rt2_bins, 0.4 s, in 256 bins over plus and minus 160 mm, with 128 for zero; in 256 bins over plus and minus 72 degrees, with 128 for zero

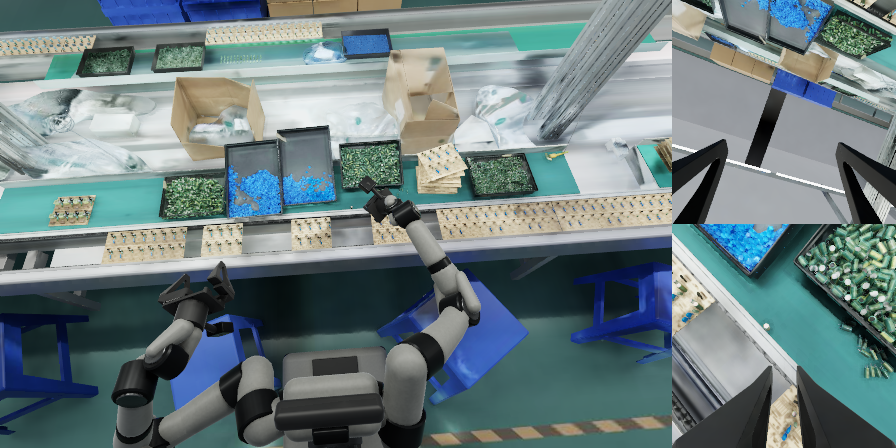R 587 -156 51, 42 45 -79, 73 -69 0, 19. L 279 256 376, 92 1 -39, -14 94 -32, 90. Camera 38 -25 1090, 43 -2 -90, -7 -100 -2

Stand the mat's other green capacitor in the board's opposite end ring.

0 137 159 116 127 128 121 198 128 128 128 128 128 128 2
